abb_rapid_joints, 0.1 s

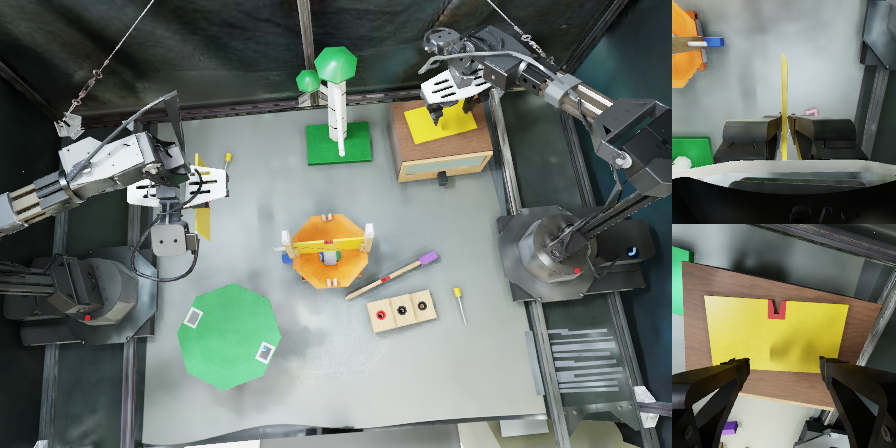R joints -59 1 17 1 72 18, 289 -282 144, -1 0 -100, 24 -97 0, 60. L joints 19 -15 14 1 92 110, 106 214 253, 1 2 -100, 2 100 2, 4. Camera -184 -12 1019, 28 -1 -96, -9 -100 -1
T_ROB_R: MoveAbsJ [-58.7,1.0,16.8,0.7,71.7,18.2], vmax, fine, tool0;
T_ROB_R: g_MoveTo 60.3;
T_ROB_L: MoveAbsJ [19.4,-15.3,13.6,1.1,92.3,109.5], vmax, fine, tool0;
T_ROB_L: g_MoveTo 3.6;

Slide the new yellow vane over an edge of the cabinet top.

T_ROB_R: MoveAbsJ [-55.5,0.9,14.7,0.2,72.7,39.5], vmax, fine, tool0;
T_ROB_R: g_MoveTo 61.6;
T_ROB_L: g_MoveTo 0.0;
